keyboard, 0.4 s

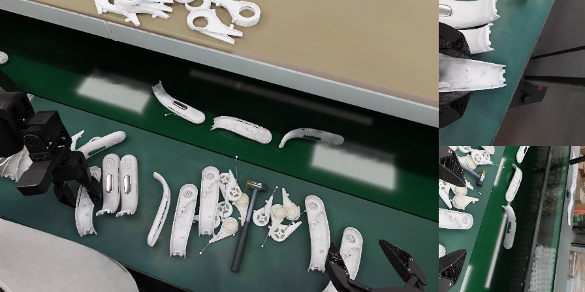R 268 544 38, -3 58 81, 100 0 4, 92. L -369 717 141, 5 87 -49, -99 -1 -11, 48. Camera 759, 0 91 40, 100 0 0

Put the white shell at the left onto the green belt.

L> r17 x12
